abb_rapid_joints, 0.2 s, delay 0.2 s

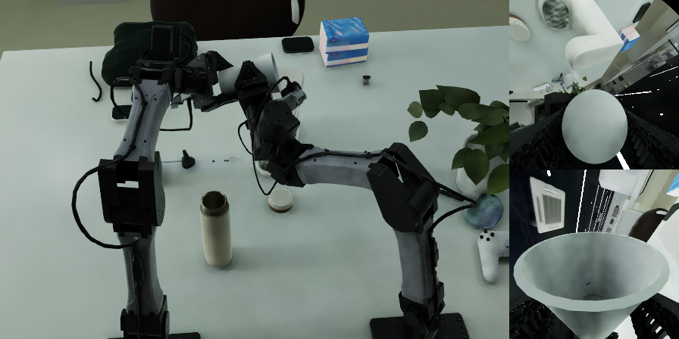R joints 47 108 78 46 40 64, 451 38 345, 98 9 20, 22 -25 -94, 79. L joints -10 108 114 -48 47 -111, 450 80 329, 38 -81 -45, 85 10 52, 68. Camera -509 113 1123, 66 -6 -75, -8 -100 0
T_ROB_R: MoveAbsJ [46.9,108.4,77.9,45.6,39.9,64.5], vmax, fine, tool0;
T_ROB_R: g_MoveTo 78.6;
T_ROB_L: MoveAbsJ [-9.5,107.6,114.4,-48.0,47.0,-111.4], vmax, fine, tool0;
T_ROB_L: g_MoveTo 68.4;

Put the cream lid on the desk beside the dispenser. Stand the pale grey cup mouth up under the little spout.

T_ROB_R: MoveAbsJ [46.9,108.4,77.9,45.5,40.0,64.5], vmax, fine, tool0;
T_ROB_R: g_MoveTo 72.1;
T_ROB_L: MoveAbsJ [-9.7,107.4,113.9,-49.2,47.1,-111.6], vmax, fine, tool0;
T_ROB_L: g_MoveTo 94.0;
